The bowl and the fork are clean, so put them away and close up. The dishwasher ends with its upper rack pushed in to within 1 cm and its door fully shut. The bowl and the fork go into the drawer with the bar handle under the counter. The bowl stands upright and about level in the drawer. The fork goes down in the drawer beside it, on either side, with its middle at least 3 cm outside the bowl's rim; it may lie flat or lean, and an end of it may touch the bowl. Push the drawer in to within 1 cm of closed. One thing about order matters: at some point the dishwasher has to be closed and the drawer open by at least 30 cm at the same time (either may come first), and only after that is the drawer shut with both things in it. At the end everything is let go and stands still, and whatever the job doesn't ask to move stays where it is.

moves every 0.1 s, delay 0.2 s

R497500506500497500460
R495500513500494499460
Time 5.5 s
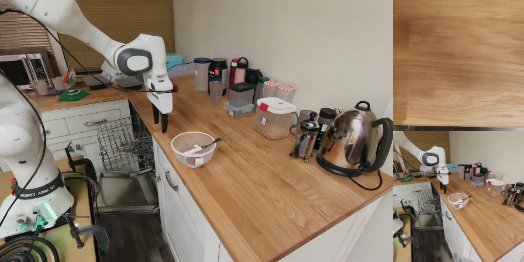C529 R462603442500600501547500412082e372487383

R487499532500484498460
R481499548500476497460
R474498568499466495466
R471498582499459495484
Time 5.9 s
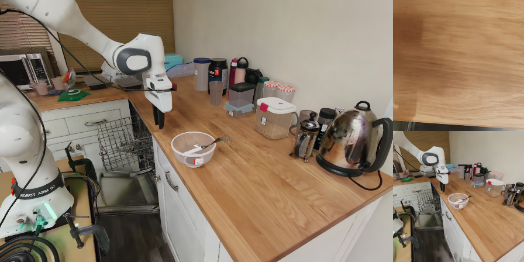C529 R460603447501600501554500416025e372487384

R469498589498455494500
R469498592498453494500
R464501589496450493500
R459502586495448493500
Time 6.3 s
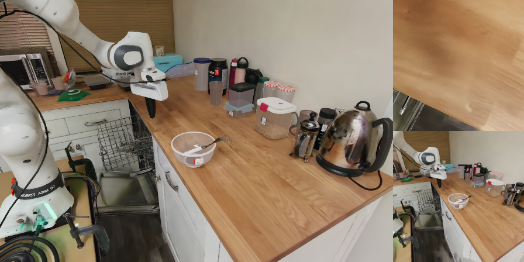C529 R448602470506600501583496444000e374487388

R450505576492447493500
R443506568490447492500
R435508555488447490500
R429509544486447489500
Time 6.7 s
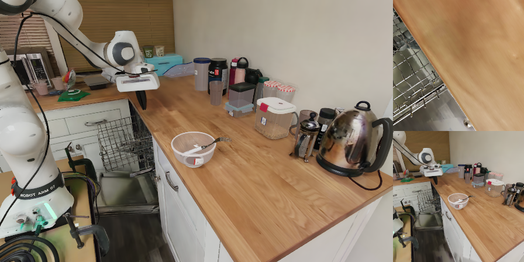C529 R433603494513599501599487494000e379488396

R422510531483448488500
R418510522482449487500
R415511513481450486500
R413512508480451485500
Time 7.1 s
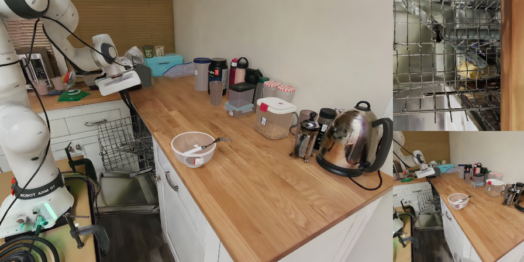C529 R409607507525597498585479549000e379490403

R413513505480452484500
R412514505480452484500
R414518506480453485500
R416523507480454485500
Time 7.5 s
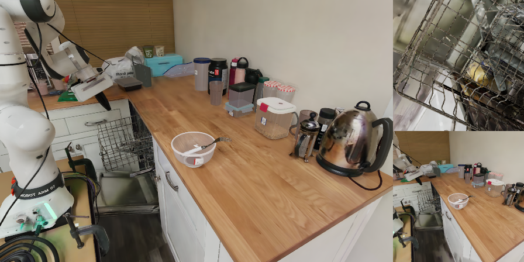C529 R380612508542591496546482587000e376492410

R429536507482460486500
R439548507483466486500
R458565505486475488500
R472578504488481489500
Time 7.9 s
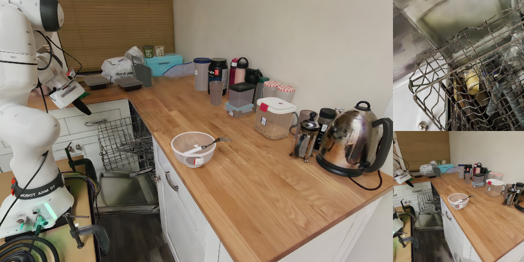C529 R354619507556582504499496600000e373497423

R487587504490487490500
R496590503493492490500
R499590503496495490500
R499588503497496490500
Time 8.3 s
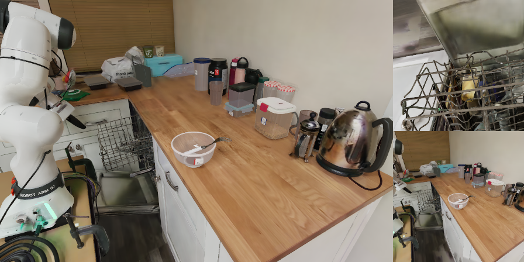C529 R344641505564577507477510597000e370511441

R500576505498497491500
R503564507499497492500
R513541514501498494500
R523523520502499495500
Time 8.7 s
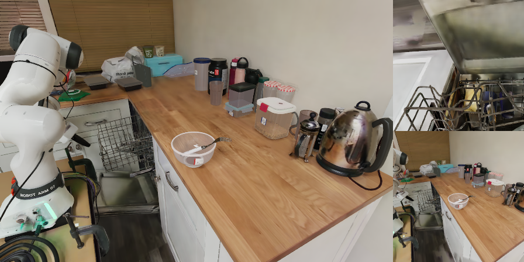C529 R345668503569572506473518595000e365529454

R532506525502500497500
R537497527502500498500
R535495524
R531495521
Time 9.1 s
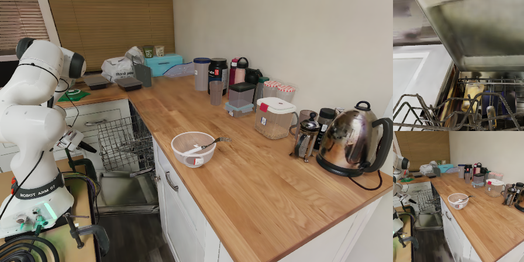C529 R351678507573569506474519595000e363538459

R534495521
R538494523501497499500
R550493529502497498500
R561491534503497496500
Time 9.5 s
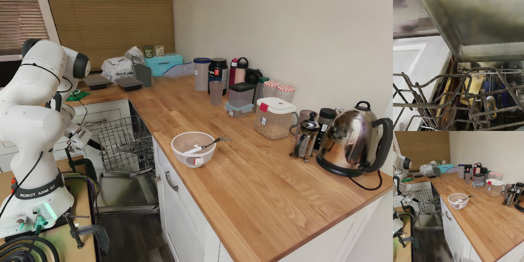C529 R361678512573568505475519595000e368539459

R576488541503498494500
R585486546503499493500
R590485548503499492500
R590484549504499492500
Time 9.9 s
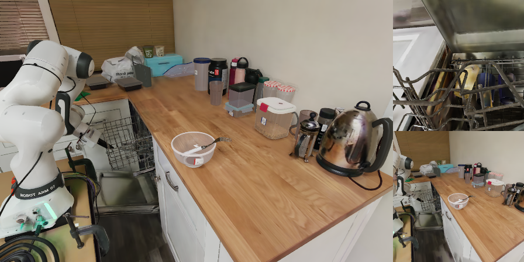C529 R371680517573568508473518595000e371539460

R589484548504499491500
R587484547504500491500
R587484547504500491500
R587485547504500491500
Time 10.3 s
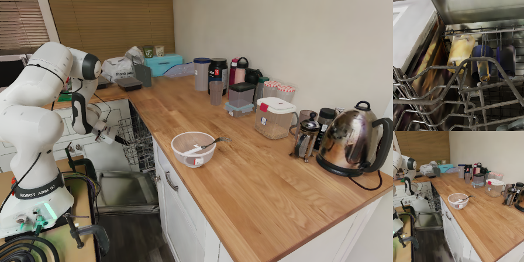C529 R395680530576564510474517595000e378542460

R587485547504499491500
R588485548503499491500
R581485545503499491500
R575485542503499492500
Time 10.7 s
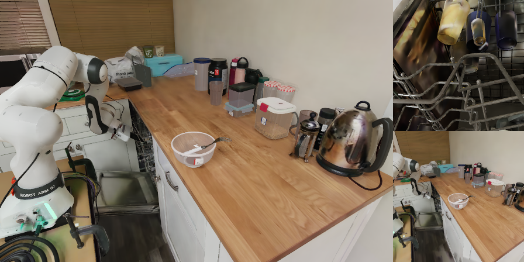C529 R416679540580560511475515596000e384547461

R562485536503499493500
R551485531502499495500
R541485526501499495500
R535485523501498496500
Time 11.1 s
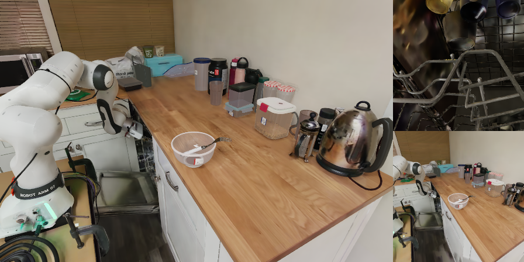C529 R433679548582556511477515596000e388554462

R527485520501498496500
R522485517502498497500
R519484515502498497500
R517484514501498497500
